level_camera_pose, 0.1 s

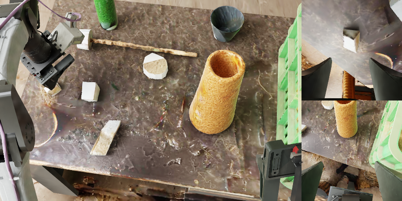R 189 500 152, -13 50 85, 99 0 16, 87. L -304 795 460, 12 98 13, 66 1 -75, 63. Camera 868, -3 90 44, 100 3 0
R547625288487550585599500516087 L424699365512598513566501425063

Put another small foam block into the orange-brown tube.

L425707365513598511566500425064
